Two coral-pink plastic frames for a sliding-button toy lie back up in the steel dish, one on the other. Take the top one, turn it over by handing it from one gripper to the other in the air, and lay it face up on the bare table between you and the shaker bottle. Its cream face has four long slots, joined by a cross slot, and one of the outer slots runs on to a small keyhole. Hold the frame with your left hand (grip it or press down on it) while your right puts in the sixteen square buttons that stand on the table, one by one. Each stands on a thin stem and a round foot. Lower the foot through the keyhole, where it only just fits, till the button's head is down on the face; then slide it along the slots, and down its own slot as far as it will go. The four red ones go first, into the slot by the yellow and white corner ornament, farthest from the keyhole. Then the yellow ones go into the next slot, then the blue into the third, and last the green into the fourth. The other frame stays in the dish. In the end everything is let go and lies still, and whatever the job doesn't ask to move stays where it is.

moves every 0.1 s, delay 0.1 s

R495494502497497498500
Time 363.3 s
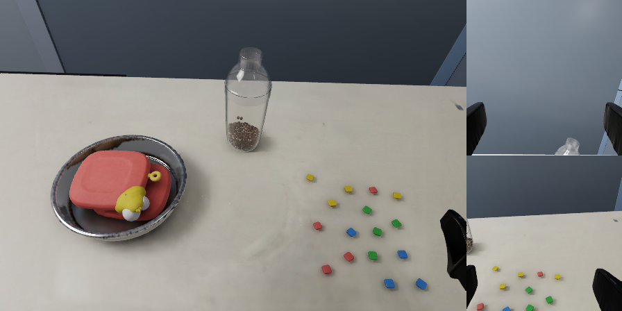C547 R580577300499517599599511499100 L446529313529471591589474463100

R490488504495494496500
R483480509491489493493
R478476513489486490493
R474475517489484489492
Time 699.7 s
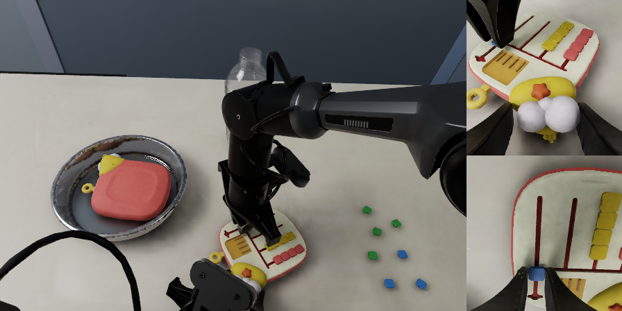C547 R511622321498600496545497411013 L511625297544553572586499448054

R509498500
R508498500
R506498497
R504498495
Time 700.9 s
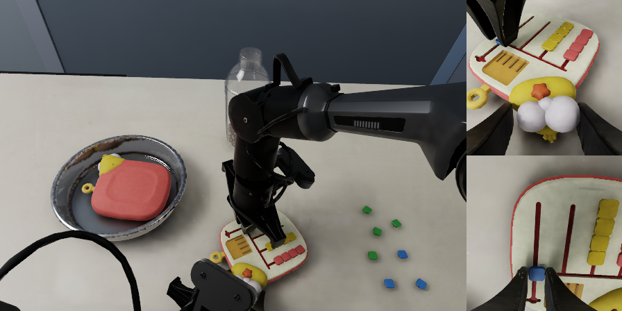C547 R512622321497600498545500411012 L512625297544553572585500448054

R499497490
R499497490
R499497490
R499498492
R498498497
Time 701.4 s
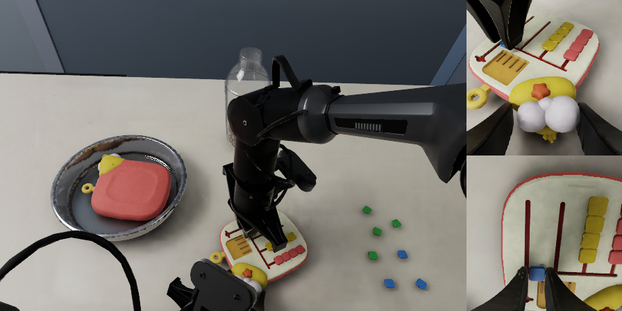C547 R513622318499600496545497411013 L512624297545553572585499448054

R497498500
R497498501
R497499501
R498499501
R498499501
R498499501
R498499501
R498499501
R498499501
R498499501
R498499501
R498499501
R498499501
R499499498
R500499495
R502499492
R503498490
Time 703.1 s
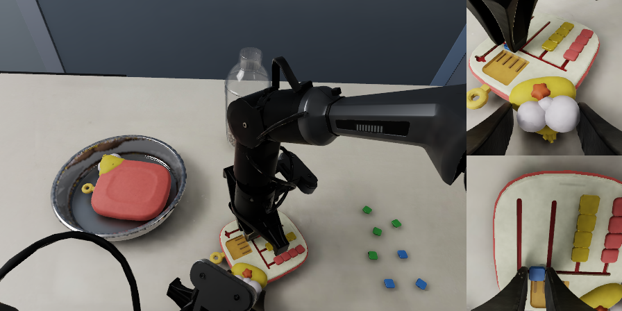C547 R514622317499600496545497411013 L512624297544553572586499448054

R503498491
R503497492
R499497500
R495497507
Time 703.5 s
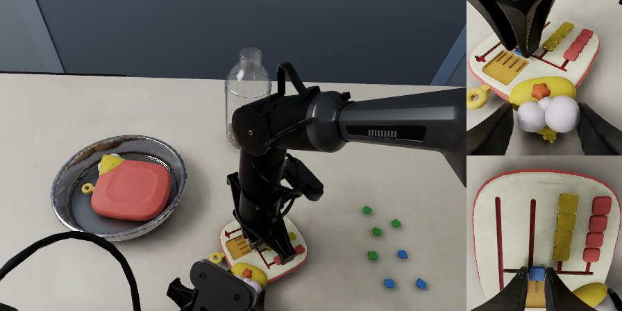C547 R515621313500600495546496411013 L512624297544553572586499448054

R493497512
R491497515
R492497514
R496498514502501502490
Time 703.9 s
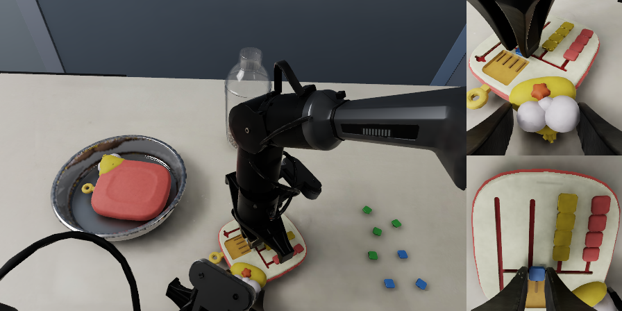C547 R514621314501600494546494411013 L511624297544553573586499449054

R499498514503502502490
R502498513503502503490
R504499511503502503490
R506500510503501502490
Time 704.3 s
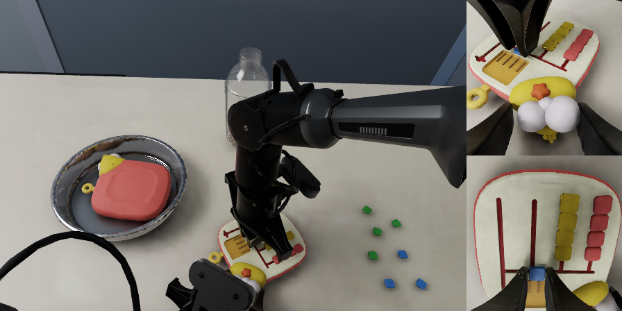C547 R514621315500600493545494411013 L511624297544553573586499449054

R508500509503500501490
R507500510503500501490
R506500509
R506500510
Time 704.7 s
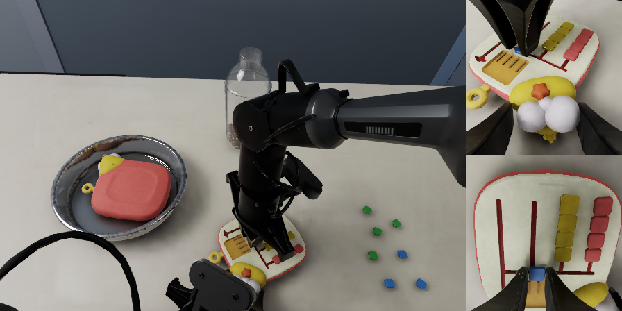C547 R515621315499600494545495411013 L511624297544553573586499449054

R506500509
R505500509
R505500509
R504500508
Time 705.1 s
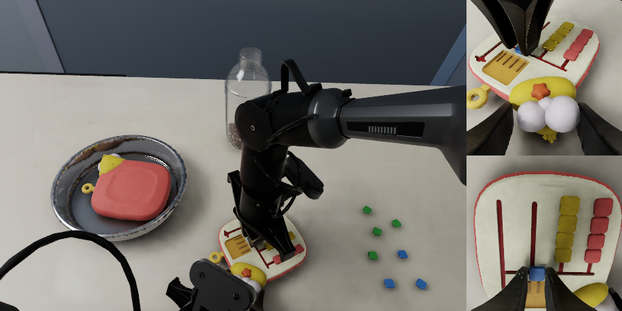C547 R515621315498600494545495411013 L511624297544553572586499448054

R504500507
R504500506
R503499506
R503500505
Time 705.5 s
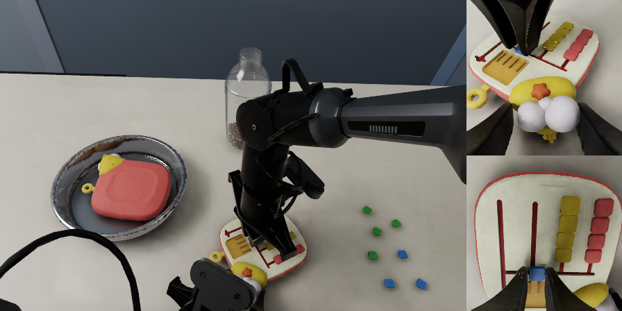C547 R515621315498600494545495411013 L512624297544553572586499448054

R503500505
R502500504
R502500504
R502500504
R502500504
R502500504
R502500503
R502499503
R502500503
R502500503
R502499503
R502499503
R502500503
R500499501
R497499499
R496499497
R494499495
R492498497
R490496498
R490496500
R486497500
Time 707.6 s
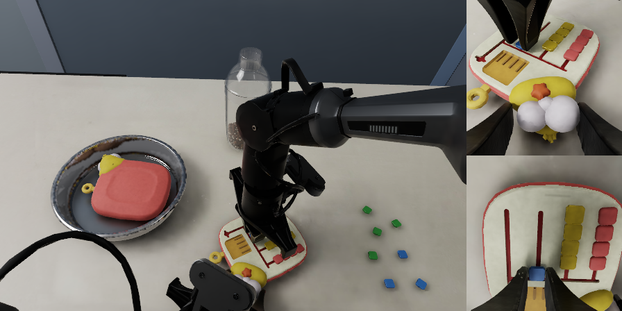C547 R516621317500600497545497411013 L511624297544553573586498449054

R486497500
R487497500 L502500501
R489497500
R492497499
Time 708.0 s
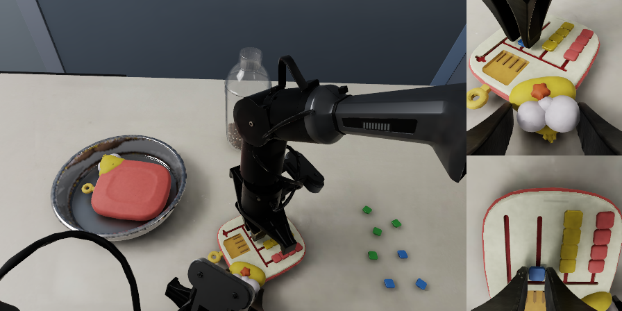C547 R516621318501600495544495411013 L511624297543553573586498450054

R494498497 L502500499
R494499494 L502500499
R494499492500499503490 L502500499
R495500490 L502500499
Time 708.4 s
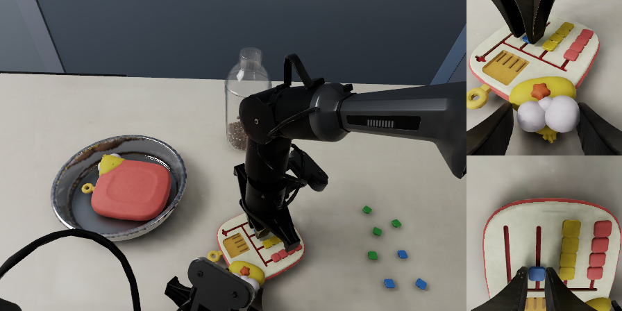C547 R518622319501600496544496410013 L511624298543553573586499450054

R493499490 L502500499
R492499490 L502500499
R491499489 L502500499
R491499489498499501490
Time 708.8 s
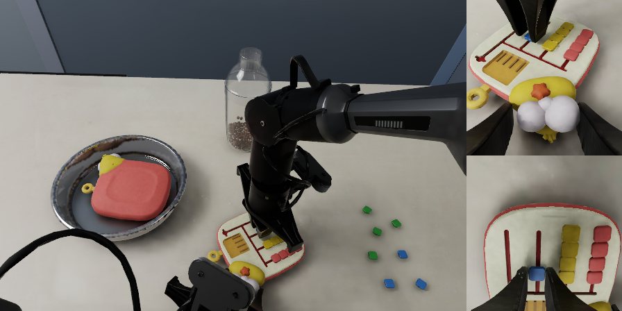C547 R519622319500600497543498410013 L511625298543553573586500449054

R490499490498499501490
R490499489498499501490
R491499490
R492499492
R493499493
R495499495
R497499496
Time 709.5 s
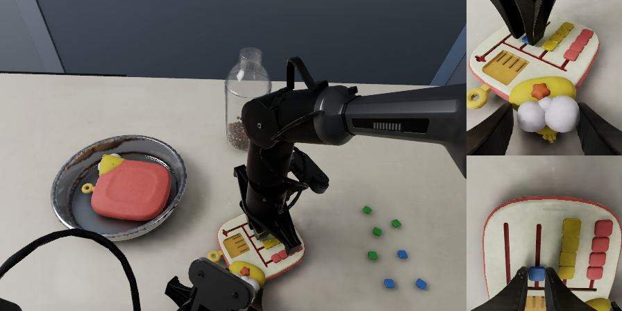C547 R517622318499600497545498411013 L511625298543553573586500449054

R498499498
hold
hold
hold
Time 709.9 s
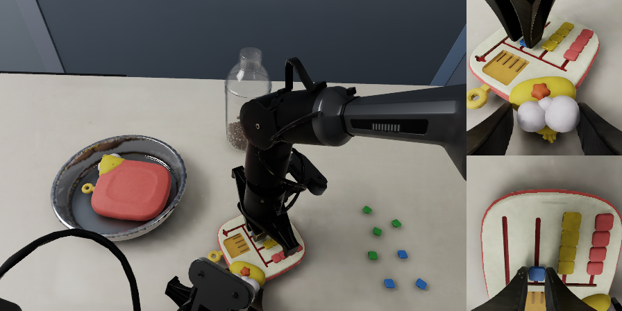C547 R517622317499600497544498410013 L511624297543553573586499449054

R508500503
R515500505
R522500508
R526501512
R528502515 L498500501
R528502515 L498500502
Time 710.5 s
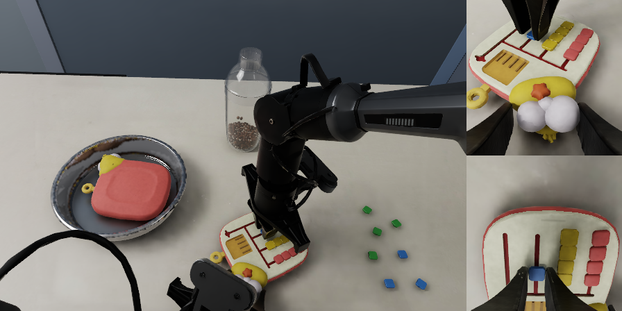C547 R522621319498600496544497410013 L512624297544553572586498449054

R524502513 L498500502
R519502511 L498500502
R515502508 L498500502
R513502507 L498500501
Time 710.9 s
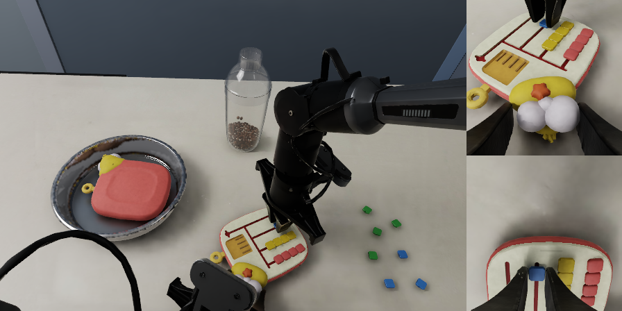C547 R527621322498600495543497410013 L512624297544553572586498449054

R508502505 L498500501
R504502503 L498500501
R503501503501499499514
R502501503501499499510
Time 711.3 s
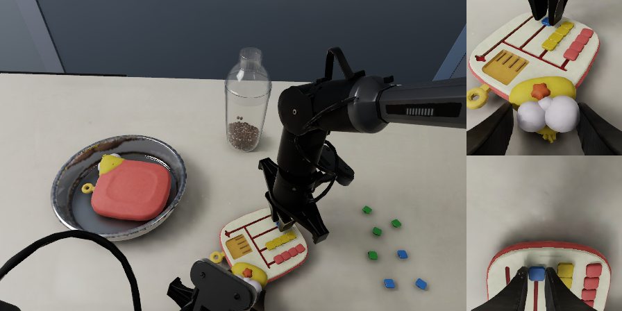C547 R528621322497600495543497410014 L512624297544553572586499449054

R503496503501499499507
R504491504
R511492503501502499500
R518493502502506499500
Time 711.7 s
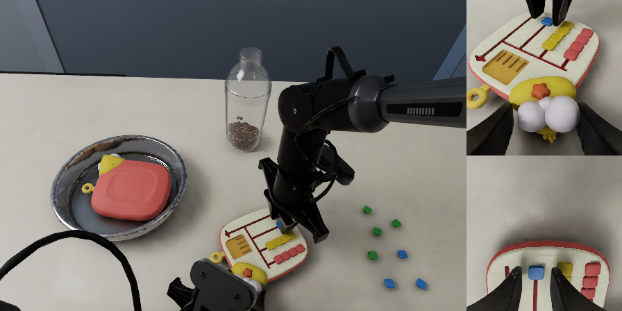C547 R528620322497600495544497410022 L512624297544553572586499449054

R529495497502511498506
R539498494502515498506
R545500492503515498505
R546501491503515499500
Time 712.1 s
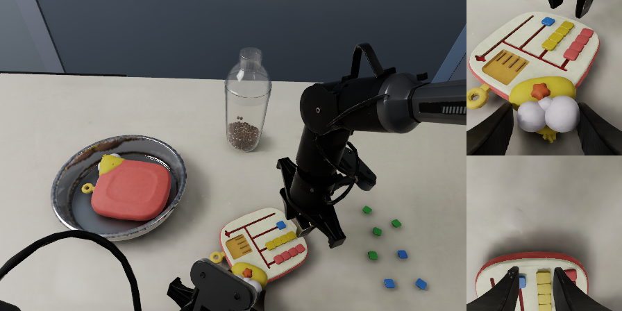C547 R537619319498600496531497405028 L512624297544553572586499448054

R536501494503511499500
R535502491503510499500
R537502488503509499500
R539503486502509498500
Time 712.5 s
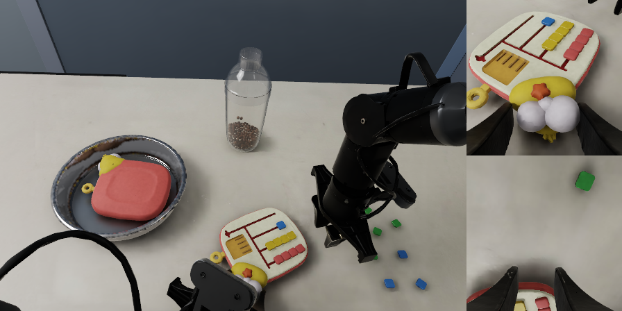C547 R547619315498600497521498402029 L512625297544553572586499448054

R539503483502509498500
R538503480503508498500
R537503479503508499500
R530503484502506499500
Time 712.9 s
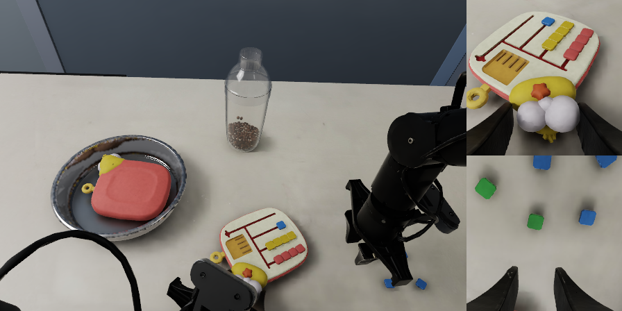C547 R560620307498600499509499400029 L512625297544553572586499448054

R525502487502505499500
R521502488502503499500
R519502488502502499500
R517502490502501498500
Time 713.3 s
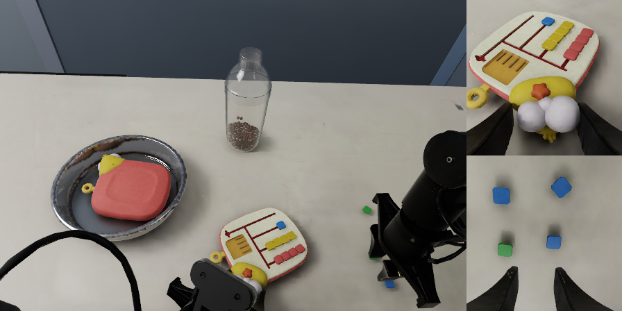C547 R565620302498600499503499400029 L512625297544553572586499448054

R514501492502501498500
R512501495
R509504498
R507507501
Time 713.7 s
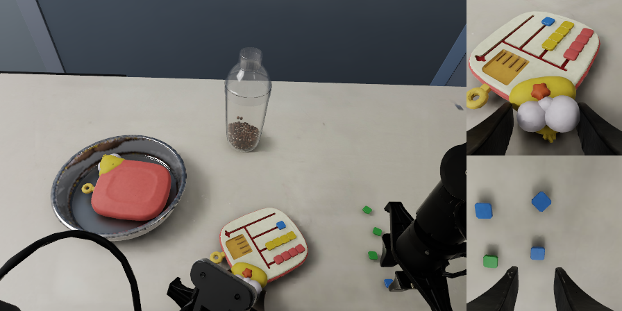C547 R568620299499600500501500400029 L512625297544553572586499448054

R505509502
R505511502
R505511500
R505508500
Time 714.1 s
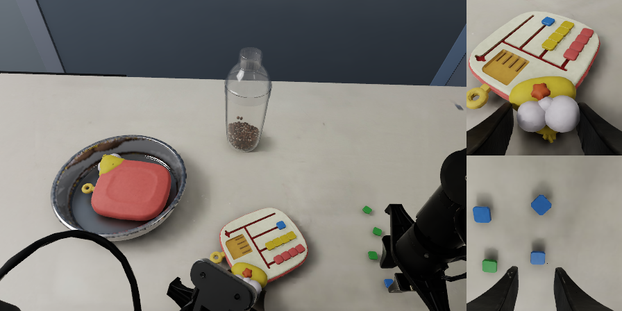C547 R568622299499600502500502400029 L512625297544553572586499448054

R505505500
R505504499
R505504499
R505504499
R504503499
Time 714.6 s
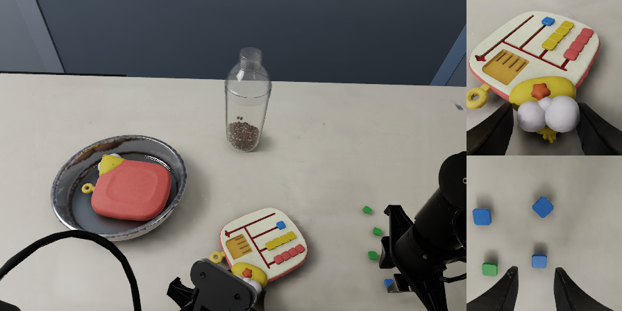C547 R569623299499600502501502400029 L512625297544553572586499448054

R503502500
R501501500
hold
hold
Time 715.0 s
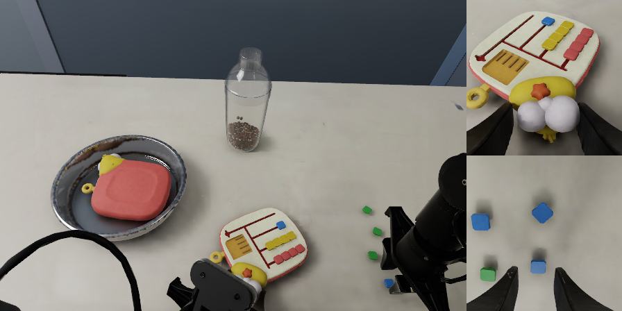C547 R569623299500600501501502400029 L512625297544553572586499448054

hold
R500505500
R500510499
R500509499
R499505501
R499501501
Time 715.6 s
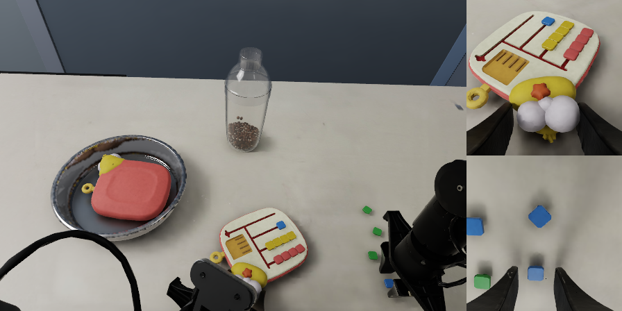C547 R570626299500600502502502400029 L512625297544553572586499448054

hold
R499500500500500501471
R499500500500500501471
R499500500499501500485
